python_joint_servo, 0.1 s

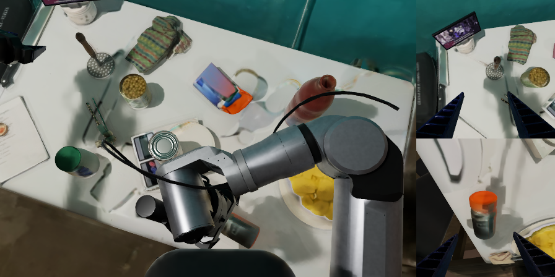R joints -103 -30 81 -118 -103 90 -40, 172 -57 113, -12 -23 -97, 87 -49 1, 89. L joints -71 81 -45 -67 101 67 110, 558 382 257, 55 -26 -79, -42 -91 0, 72. Camera 183 -14 910, 23 0 -97, 0 -100 0
right.servo_j([-1.798, -0.524, 1.419, -2.068, -1.802, 1.579, -0.692])
right.gripper.move(0.089)
left.servo_j([-1.234, 1.422, -0.783, -1.173, 1.766, 1.170, 1.918])
left.gripper.move(0.072)

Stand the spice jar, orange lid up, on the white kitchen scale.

right.servo_j([-1.797, -0.521, 1.424, -2.071, -1.798, 1.574, -0.690])
right.gripper.move(0.090)
